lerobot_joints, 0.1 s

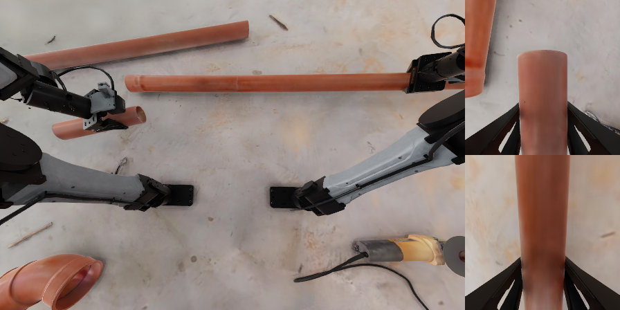R joints -42 131 108 -40 1 48, 404 -605 73, 32 -31 -89, -94 -3 -33, 52. L joints 41 103 71 -69 19 118, 245 365 80, 7 -37 -92, -97 -24 2, 53. Camera 56 -5 549, 16 1 -99, 2 -100 -1
{"right_j1.pos": -42.5, "right_j2.pos": 130.9, "right_j3.pos": 107.6, "right_j4.pos": -40.0, "right_j5.pos": 0.6, "right_j6.pos": 48.5, "right_grip.pos": 53, "left_j1.pos": 40.6, "left_j2.pos": 103.2, "left_j3.pos": 71.0, "left_j4.pos": -69.0, "left_j5.pos": 19.3, "left_j6.pos": 118.3, "left_grip.pos": 54}

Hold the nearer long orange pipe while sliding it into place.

{"right_j1.pos": -46.3, "right_j2.pos": 138.6, "right_j3.pos": 115.7, "right_j4.pos": -41.3, "right_j5.pos": 5.1, "right_j6.pos": 43.2, "right_grip.pos": 12, "left_j1.pos": 40.6, "left_j2.pos": 103.1, "left_j3.pos": 71.0, "left_j4.pos": -69.0, "left_j5.pos": 19.3, "left_j6.pos": 118.3, "left_grip.pos": 13}
